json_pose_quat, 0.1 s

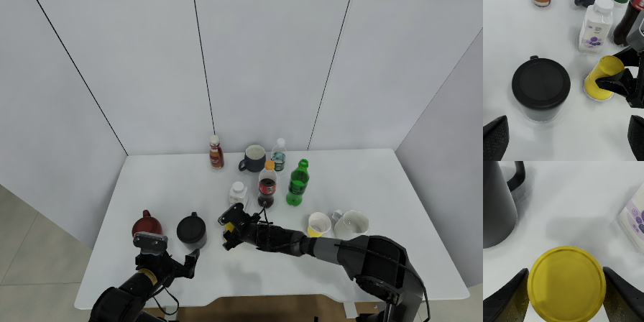R 281 105 66, 46 45 -77, 70 -71 1, 54. L 168 240 191, 71 -28 -65, -26 -96 13, 93. Camera -63 68 844, 63 0 -78, -2 -100 -2
{"right": {"position": [0.281, 0.105, 0.066], "rotation": [0.125, -0.868, -0.359, -0.319], "gripper": 0.054}, "left": {"position": [0.168, 0.240, 0.191], "rotation": [0.114, 0.904, -0.093, 0.402], "gripper": 0.093}}

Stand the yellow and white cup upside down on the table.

{"right": {"position": [0.279, 0.106, 0.059], "rotation": [0.127, -0.867, -0.359, -0.320], "gripper": 0.053}, "left": {"position": [0.164, 0.249, 0.193], "rotation": [0.087, 0.906, -0.113, 0.399], "gripper": 0.094}}
